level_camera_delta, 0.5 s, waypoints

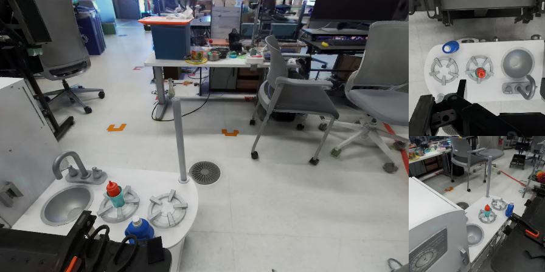R -316 114 326, -3 99 -14, -99 -1 13, 88. Camera 622, 1 60 80, 100 -1 0

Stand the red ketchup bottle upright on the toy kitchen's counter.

R521731591509503496500
